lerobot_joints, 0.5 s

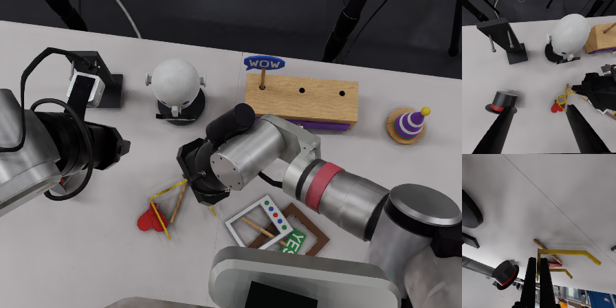R joints -63 -11 69 -53 -69 45 10, 290 111 51, -7 45 -89, -80 -56 -23, 4. L joints -19 62 -25 -127 -142 -72 -137, 304 257 197, 32 -7 -95, -9 -100 4, 83. Camera 129 11 934, 24 3 -97, 13 -99 0
{"right_j1.pos": -62.5, "right_j2.pos": -10.8, "right_j3.pos": 68.7, "right_j4.pos": -52.6, "right_j5.pos": -68.6, "right_j6.pos": 45.4, "right_j7.pos": 9.8, "right_grip.pos": 5, "left_j1.pos": -18.9, "left_j2.pos": 62.4, "left_j3.pos": -25.3, "left_j4.pos": -126.7, "left_j5.pos": -141.8, "left_j6.pos": -71.8, "left_j7.pos": -136.5, "left_grip.pos": 95}

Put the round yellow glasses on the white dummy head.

{"right_j1.pos": -48.9, "right_j2.pos": -26.0, "right_j3.pos": 66.7, "right_j4.pos": -82.9, "right_j5.pos": -41.7, "right_j6.pos": 29.2, "right_j7.pos": 32.3, "right_grip.pos": 0, "left_j1.pos": -4.2, "left_j2.pos": 73.4, "left_j3.pos": -15.0, "left_j4.pos": -121.6, "left_j5.pos": -104.9, "left_j6.pos": -43.2, "left_j7.pos": -113.6, "left_grip.pos": 57}
